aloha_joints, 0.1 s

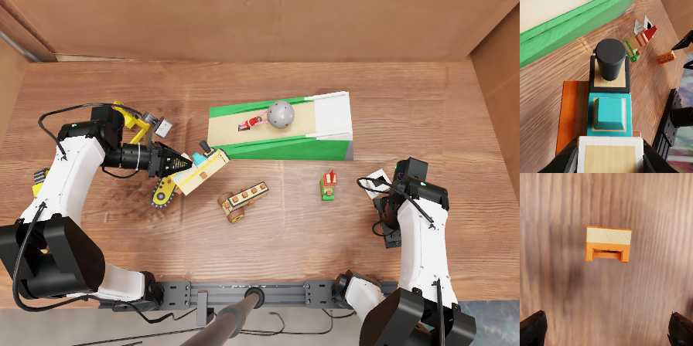R joints -22 75 49 -68 14 62, 163 -367 97, -11 -24 -96, -99 -9 13, 71. L joints 7 98 74 -70 60 40, 311 145 190, 7 -87 -49, -53 -45 72, 31. Camera 53 -33 850, 33 0 -95, -1 -100 0
[0.123, 1.716, 1.296, -1.227, 1.048, 0.692, 0.36, -0.388, 1.307, 0.857, -1.183, 0.252, 1.082, 0.81]

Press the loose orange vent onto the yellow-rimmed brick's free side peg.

[0.123, 1.716, 1.296, -1.227, 1.048, 0.692, 0.00, -0.255, 1.165, 0.760, -1.122, 0.427, 1.275, 0.82]
